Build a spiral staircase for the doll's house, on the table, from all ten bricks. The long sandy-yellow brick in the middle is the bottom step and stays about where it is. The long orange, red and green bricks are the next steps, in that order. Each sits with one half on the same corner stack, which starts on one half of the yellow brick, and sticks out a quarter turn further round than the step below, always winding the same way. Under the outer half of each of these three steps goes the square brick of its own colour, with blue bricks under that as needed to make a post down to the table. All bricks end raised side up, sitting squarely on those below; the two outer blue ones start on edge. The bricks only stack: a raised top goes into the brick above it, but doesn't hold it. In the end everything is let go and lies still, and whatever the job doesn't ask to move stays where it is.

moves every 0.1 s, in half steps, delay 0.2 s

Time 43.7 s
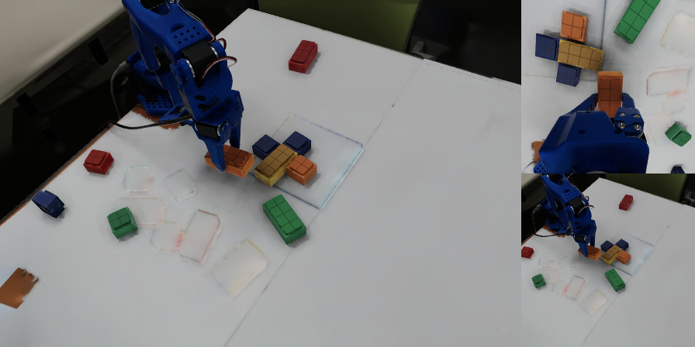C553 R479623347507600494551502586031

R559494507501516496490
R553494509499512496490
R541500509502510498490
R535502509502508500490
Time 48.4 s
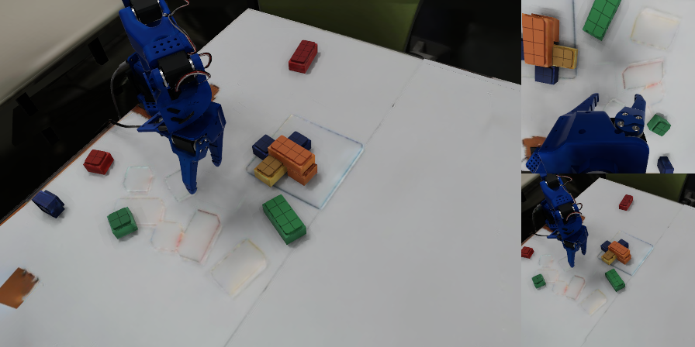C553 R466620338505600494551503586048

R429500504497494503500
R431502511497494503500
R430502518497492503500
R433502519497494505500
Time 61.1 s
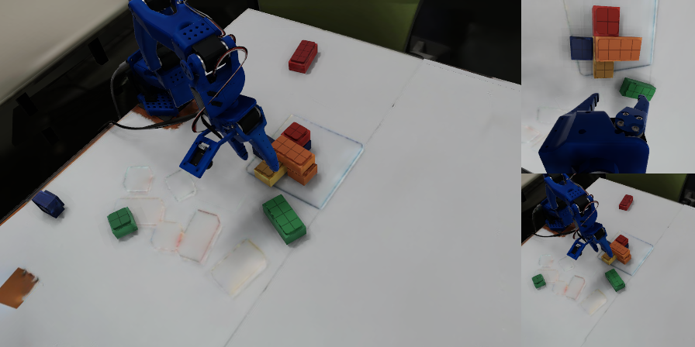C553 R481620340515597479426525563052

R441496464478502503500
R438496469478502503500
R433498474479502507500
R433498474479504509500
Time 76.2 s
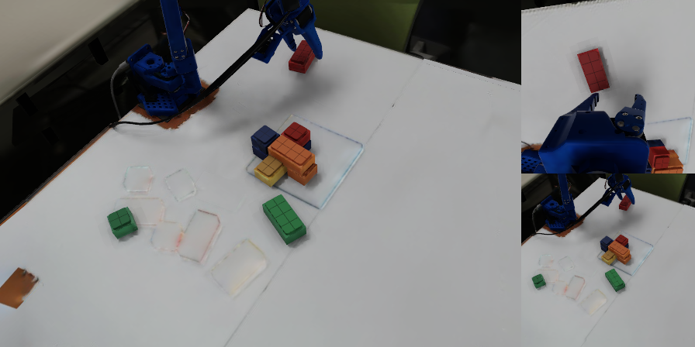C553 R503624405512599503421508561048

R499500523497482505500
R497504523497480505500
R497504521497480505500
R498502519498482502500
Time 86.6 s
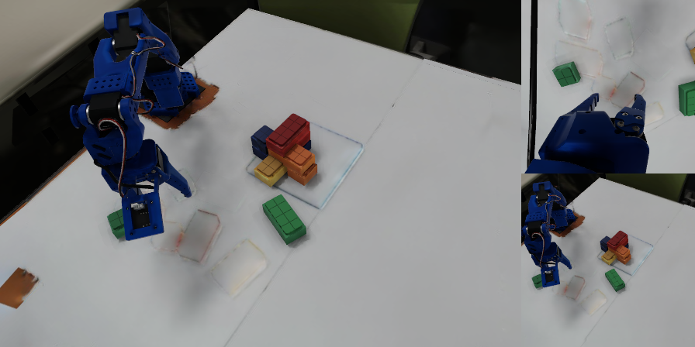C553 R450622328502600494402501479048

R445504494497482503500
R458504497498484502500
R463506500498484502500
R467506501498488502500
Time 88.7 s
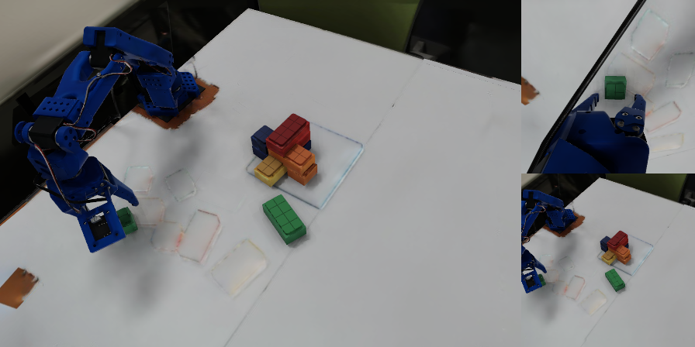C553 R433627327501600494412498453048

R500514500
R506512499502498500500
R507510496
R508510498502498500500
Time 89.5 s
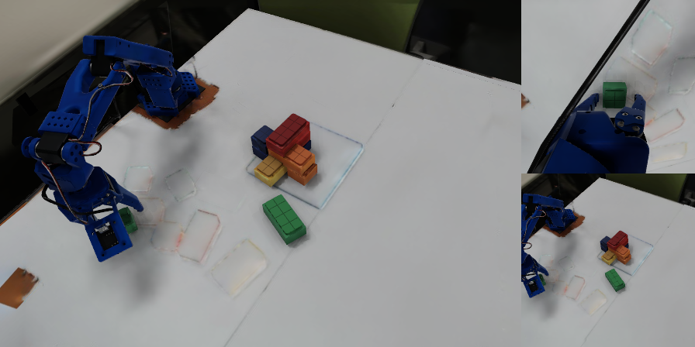C553 R433633328502600499412502452048

R502500498500500500460
R502498498500500500460
R502500498498500500465
R502500500500500500471
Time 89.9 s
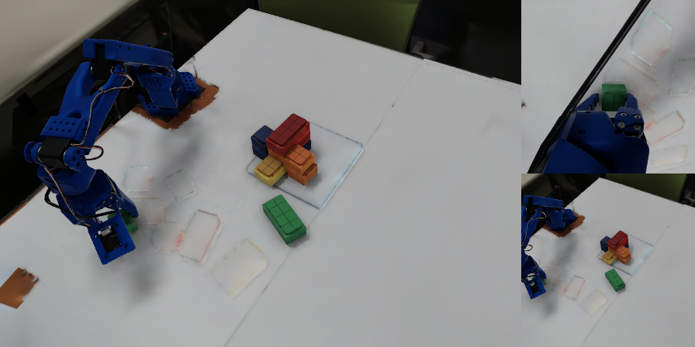C553 R433633328502600500412502452030

R502498500500500500471
R502498498498500500471
hold
hold
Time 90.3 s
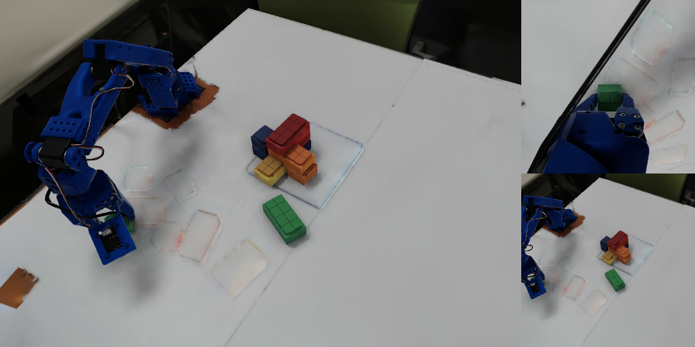C553 R434633328502600500413502452030

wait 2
R509478504
R522458507
R542454505494496501490
R557464506494494501490
R559470507496492501490
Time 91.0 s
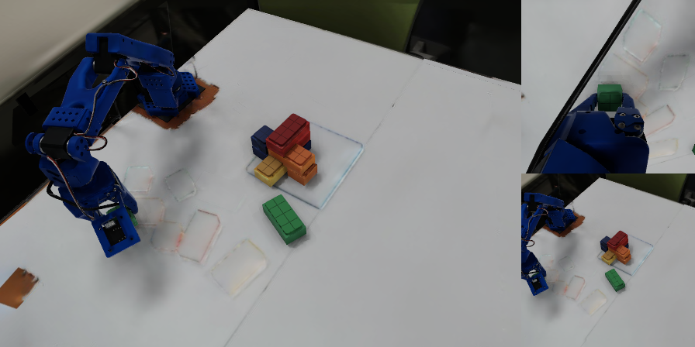C553 R438628329502600499414501450030

R560474511494492499490
R563478517494492499490
R561480515494492499490
R560482519496492499490
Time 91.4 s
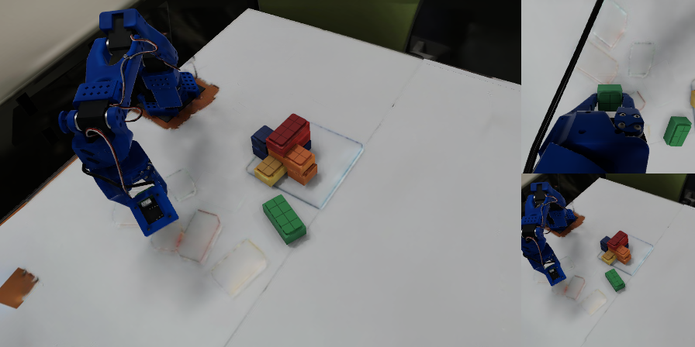C553 R451623331502600497417500445030

R561484527498490498490
R559482528495490497490
R557482534495490497490
R556482539495490497490
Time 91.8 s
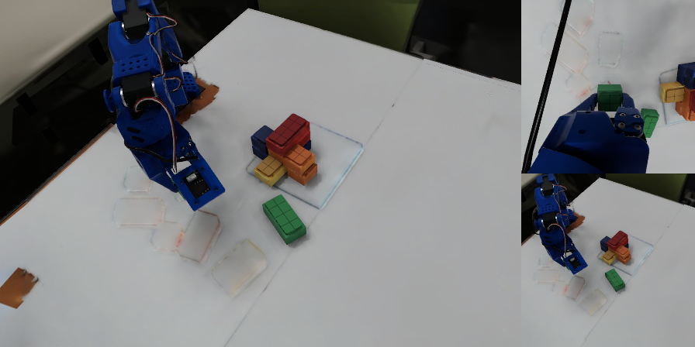C553 R464619336504600495421500439030

R554484539497490497490
R547484545498490498490
R543484554500490498490
R540486552500490498490
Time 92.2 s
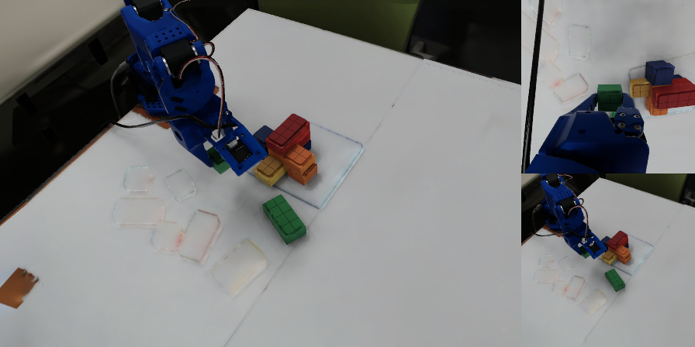C553 R475616344506600493425500434030

R521492530500494498490
R514498528500494498490
R518500533
R520498533500494498490
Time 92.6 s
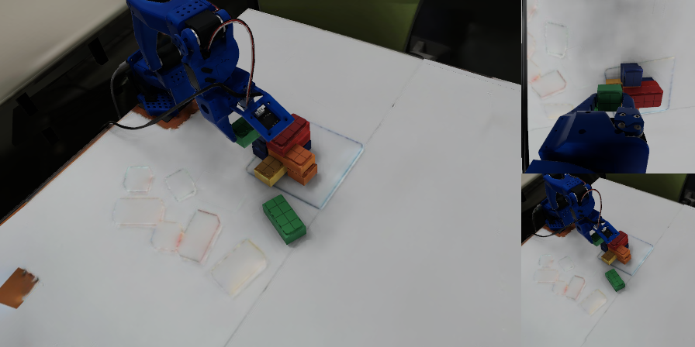C553 R481615352507600494429501430030

R516498525497494497490
R513500520
R510500516500498498490
R507498513
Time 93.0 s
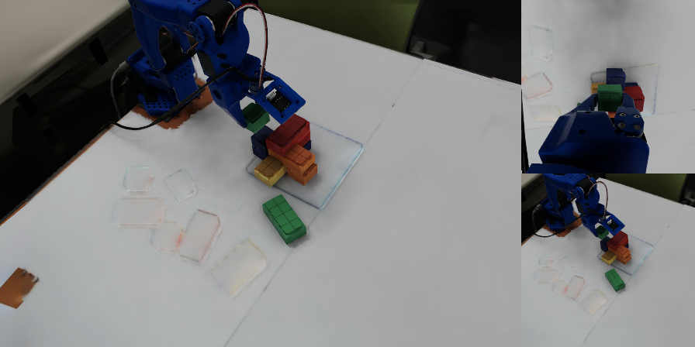C553 R484615358509599494432502427030

R503504505500500500490
R502512502503500503490
R502516502505502505490
R502512500
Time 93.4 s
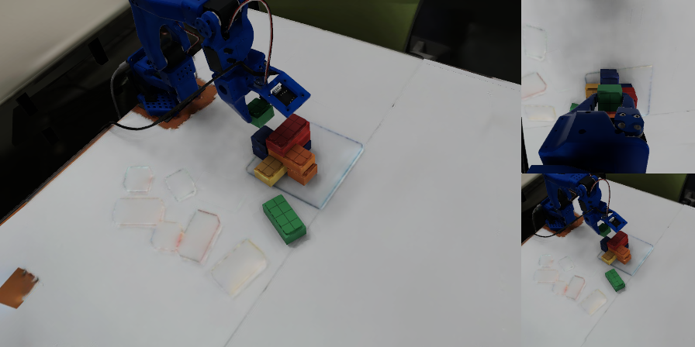C553 R485615360509599494433502426030

R500508500
hold
hold
hold
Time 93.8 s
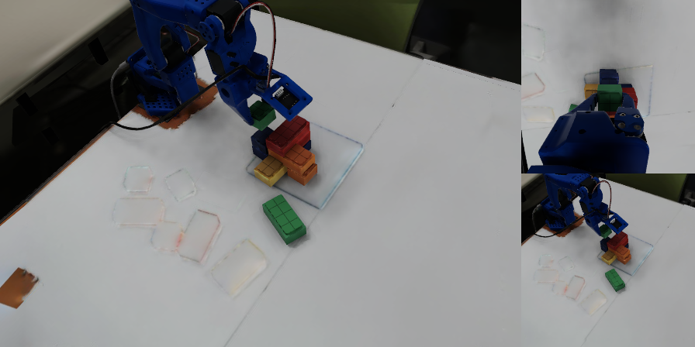C553 R486616359509599495433502426030

hold
hold
hold
hold
hold
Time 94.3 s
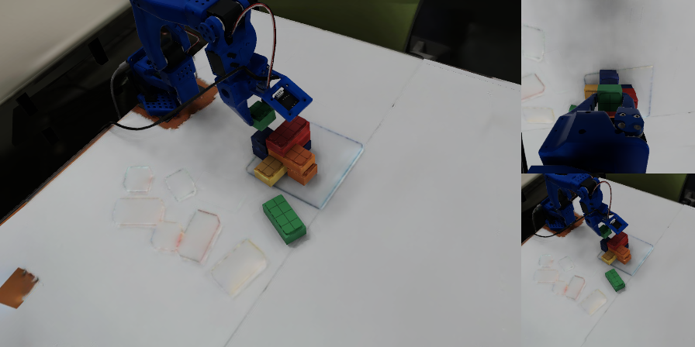C553 R486616359508600495432502426030

R500512500503500503490
R500522500506500507490
R500518500506502507490
R499514496
R500512492500504502490
R498512492
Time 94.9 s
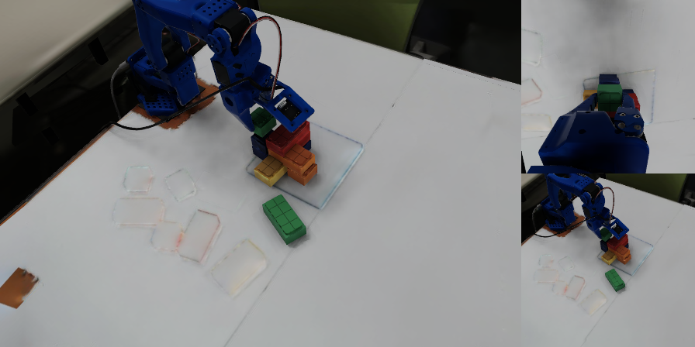C553 R486620359505600498432502427030

R499510494502502502490
R499510496503502503490
R500514498
R500510498502502502490
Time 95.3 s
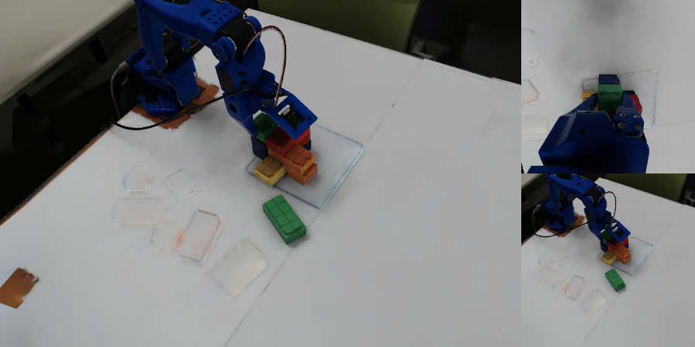C553 R486623359502600500432502427030

hold
hold
hold
hold
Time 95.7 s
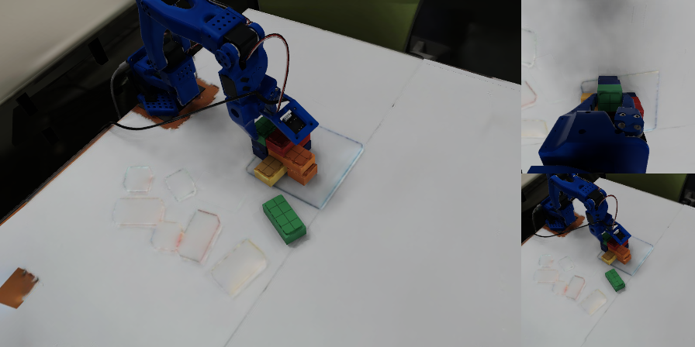C553 R487624359502600500432502427030

R500498498500500500514
R499500496500500500512
R497488495497502497510
R495472495494504493500
R502454483487504487500
R512438471482506482500
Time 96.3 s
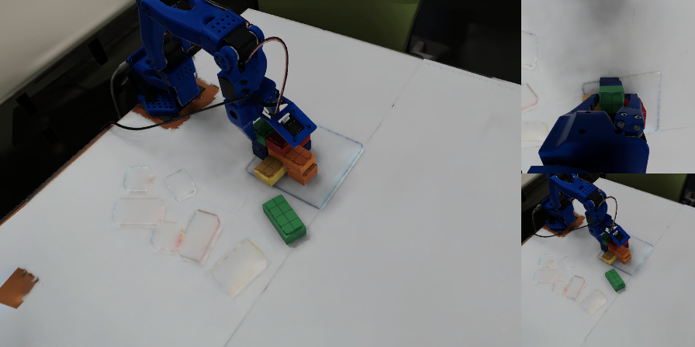C553 R485623359501600501430502428041

R517462449484512485508
R516492433490518490508
R506506456500512498505
R505516458498510498500
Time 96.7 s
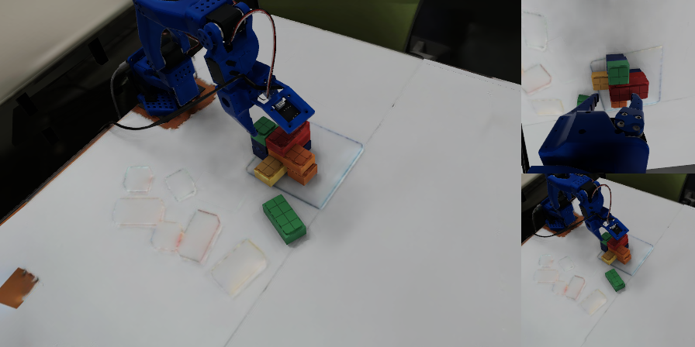C553 R488615349512599490424502435047

R506524443492514494500
R505526439492516494500
R500520447495514497500
R496516454498512498500
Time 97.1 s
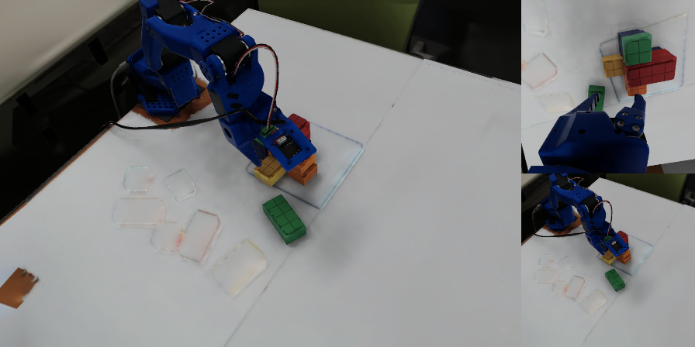C553 R489620339513598486419503442048

R494514464498510498500
R496516474500506500500
R498514480498504500500
R498516484498504498500
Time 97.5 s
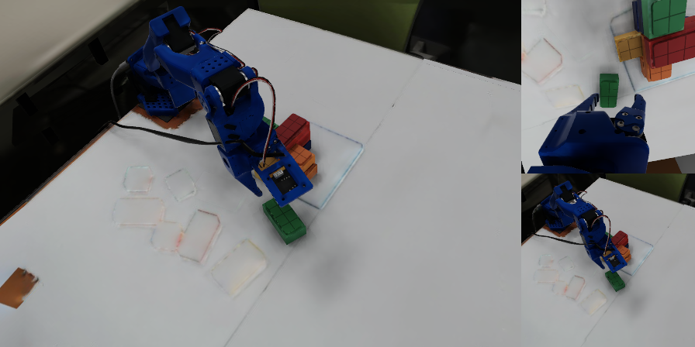C553 R489622331514598483415503448048

R501510485
R502504489
R503504497
R508506500500496500500
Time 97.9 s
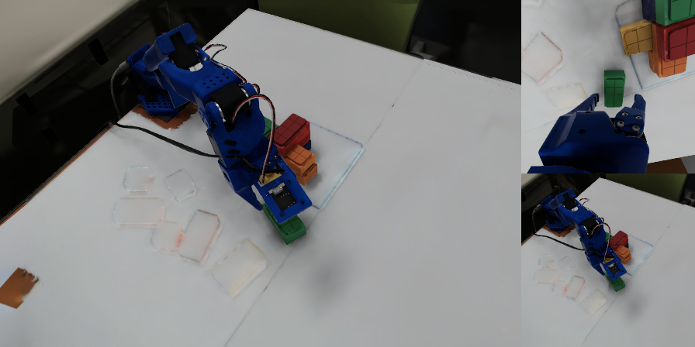C553 R489625328514597482414503450048

R513506501
R513506503498496500500
R509502502
hold
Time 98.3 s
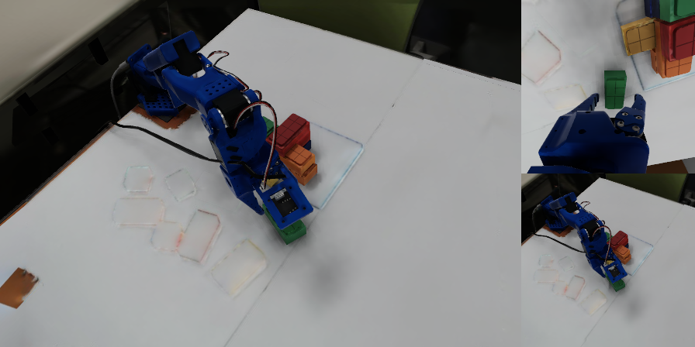C553 R489627328513598482413503450048

hold
R504498499
R502496500
hold
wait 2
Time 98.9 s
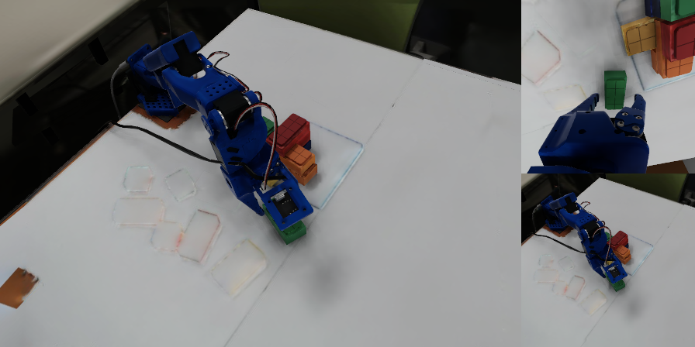C553 R489627327514597482413503450048

R502512500500500500500
R502526502502500502500
R501530504505498503500
R504528501
R502522502
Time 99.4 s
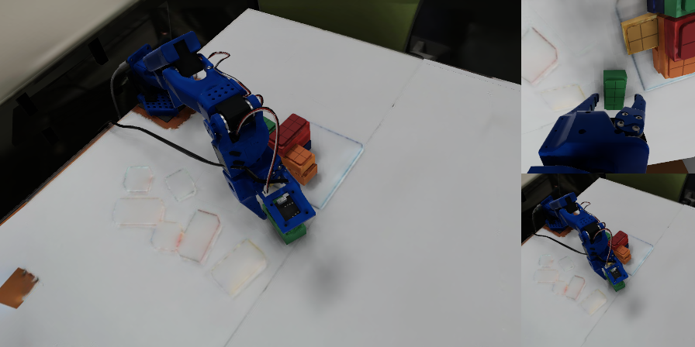C553 R490629326515597480414503450048

R503516503
R504504499
hold
R500500498500500500460
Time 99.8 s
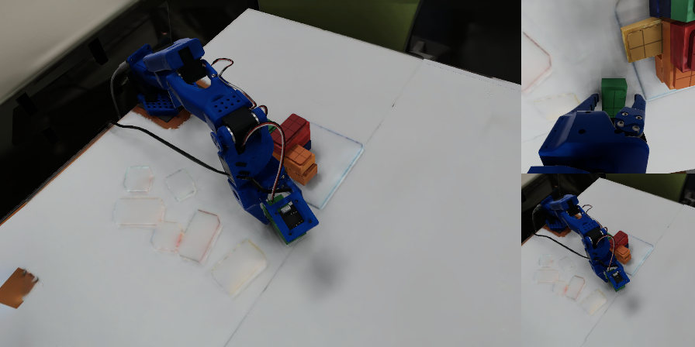C553 R491633327513598484414503449048

R500502500500500500460
R500502500500500500465
R498502500500500500471
R500500500500500500471
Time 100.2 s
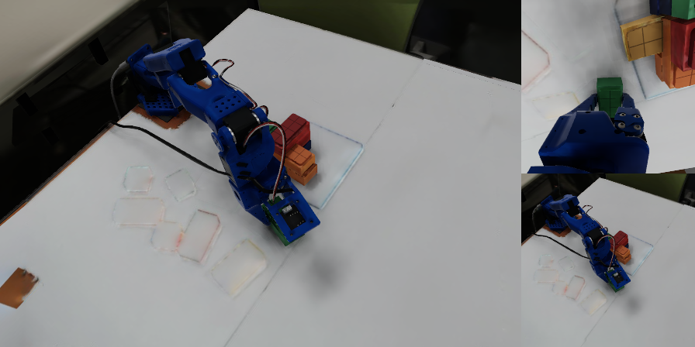C553 R491633327513598483414503449031

R498502500502500502471
R501478504498498498490
R502458510495498497490
R503444524493492495490
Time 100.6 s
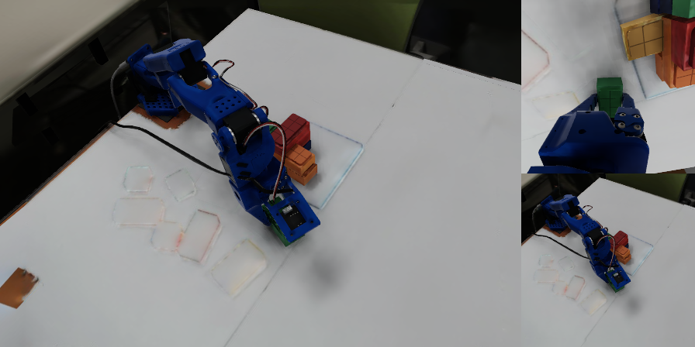C553 R491633327513598483414503449031

R505438534491486496490
R503436551493482497490
R501434561496480499490
R497434568496478499490
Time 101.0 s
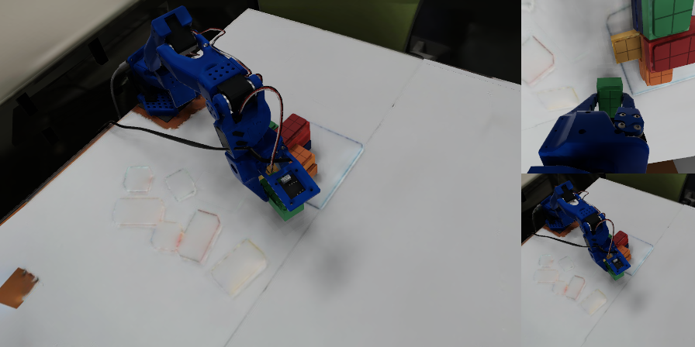C553 R491622335515597482418503443031

R493434571493476497490
R492452563490478494490
R491470551490482492490
R492480537493486495490
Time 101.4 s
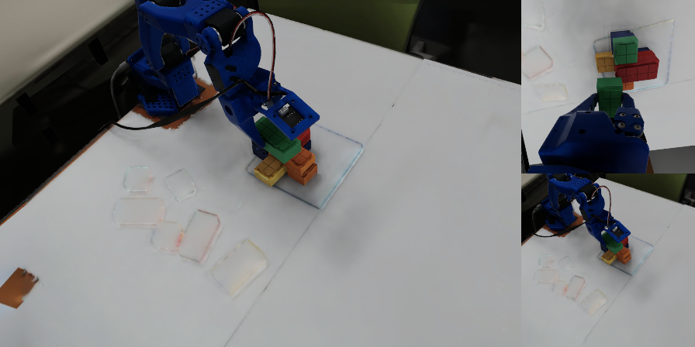C553 R490611349519596482427502432031

R495496524495490497490
R496512519498492500490
R497516515500492500490
R498510511498494500490
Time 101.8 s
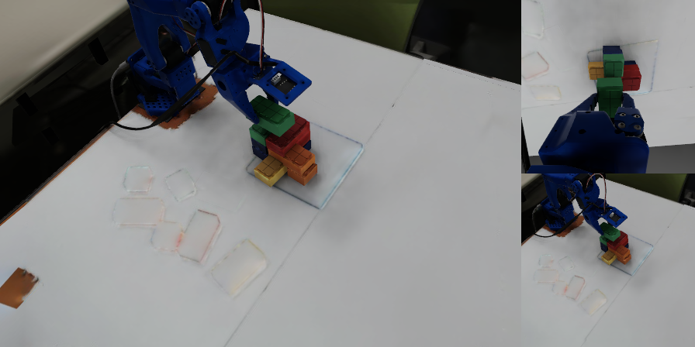C553 R488611355522596482431502427031

R498508511500494500490
R499502506
R500504502500496502490
R502508500
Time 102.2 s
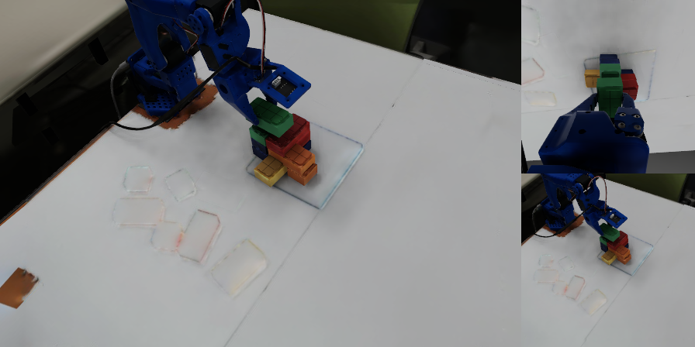C553 R488614357521596483433502426031

R502512500503498503490
R500512500503498505490
R500506500
hold
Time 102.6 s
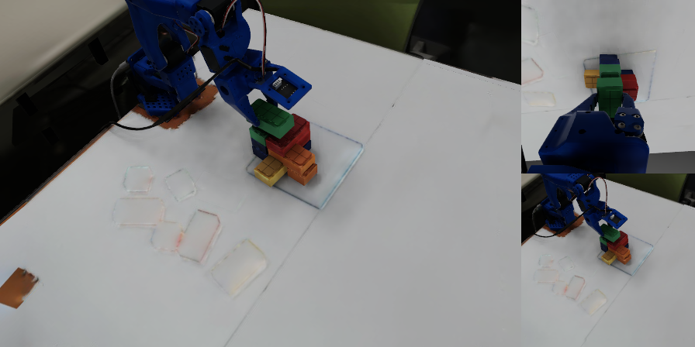C553 R488615357520597484433502426031

hold
hold
R502506500
R503512497500496502490
R505514497
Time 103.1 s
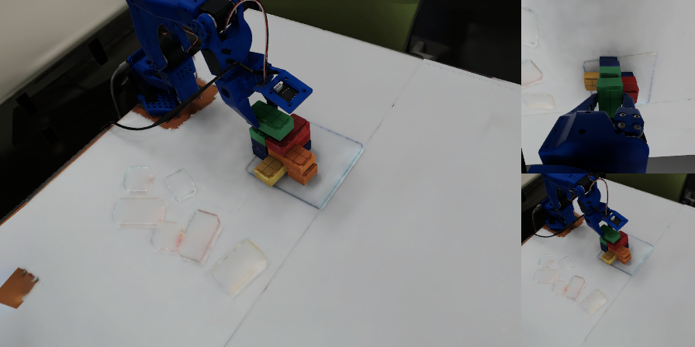C553 R489615357520597484433502426031

R502510500
R500510500503498505490
R500514500505500505490
R500510502
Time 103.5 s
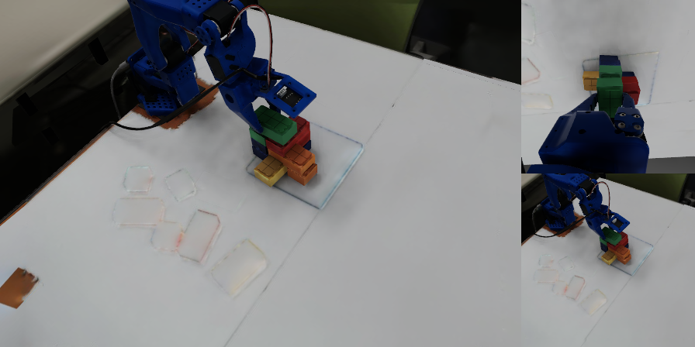C553 R489618356519597485434501425031

hold
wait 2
R497500495500502500514
R492500492500504500512
R490490492497506497509
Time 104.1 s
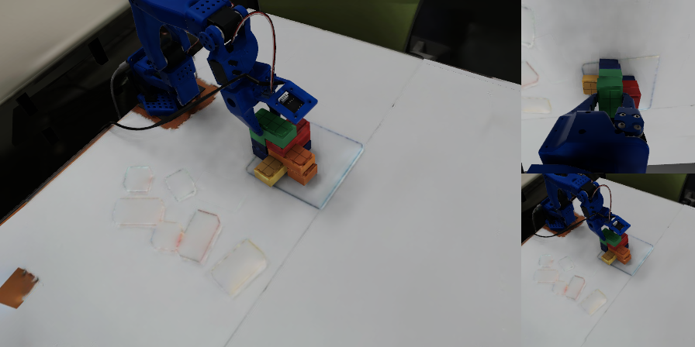C553 R489619357518598487434501425031

R492476494494504493500
R486462509489500488500
R481450527484496483500
R468446538486496485520
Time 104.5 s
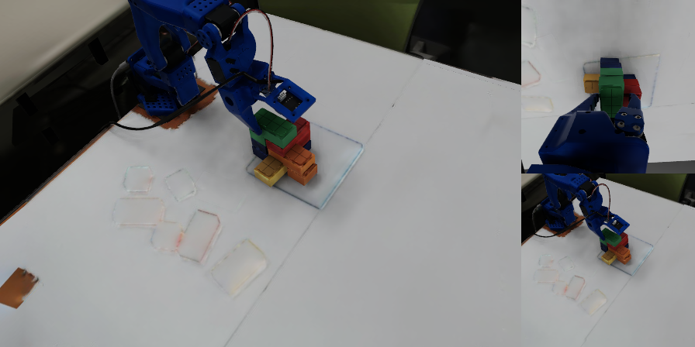C553 R488615357521596483434501425040

R458446540487498487520
R469468527489498488513
R483490516492498494500
R487498513497500497500
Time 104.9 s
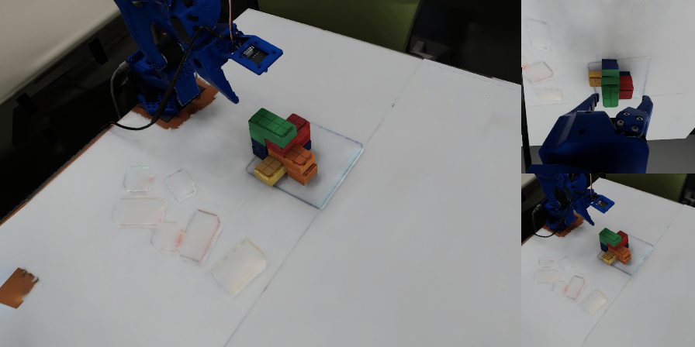C553 R481606363530592475434501425059

R488498511
R488500511497500497500
R488500511
R490498508
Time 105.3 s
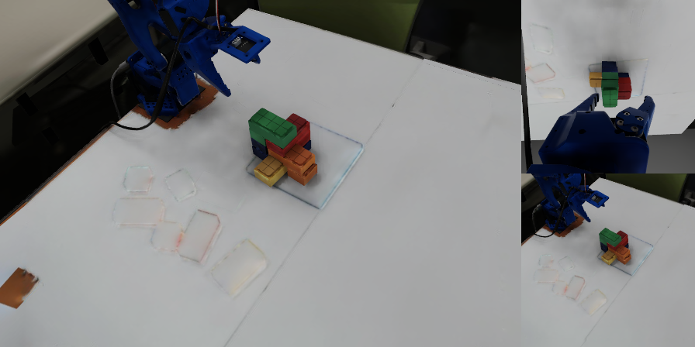C553 R479606365532591474434501425059

R495500505
R497500503
hold
hold
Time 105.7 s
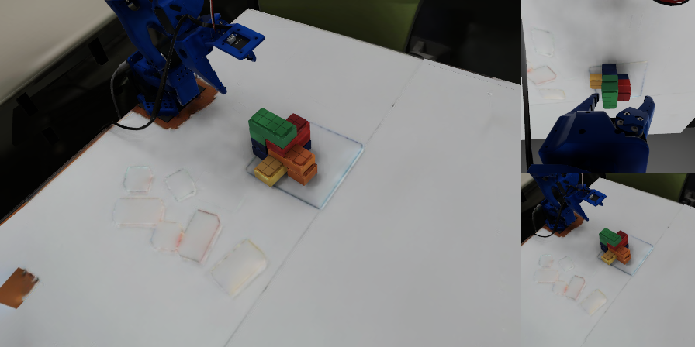C553 R478606366532591473434501425059

hold
R516486480488494494513
R532472458477486491513
R528474461482490492509
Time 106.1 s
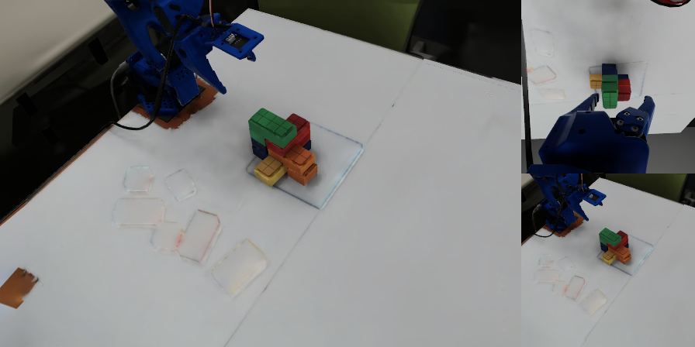C553 R478606366533590472436500423063

R530476460480488494515
R540470452474484494513
R527480465483490496508
R525482466483490496514
